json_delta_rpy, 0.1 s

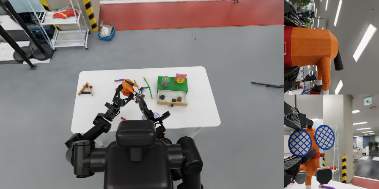R 407 -8 288, 90 44 2, 1 1 -100, 62. L 524 50 265, 71 -58 40, -63 -78 0, 72. Camera -96 -15 1280, 47 -2 -88, -3 -100 0

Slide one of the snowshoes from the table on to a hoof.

{"right": {"position": {"x": -0.3, "y": 0.0, "z": 2.9}, "rotation": {"roll": -0.5, "pitch": 0.7, "yaw": -0.1}, "grip": 0.22}, "left": {"grip": 0.32}}
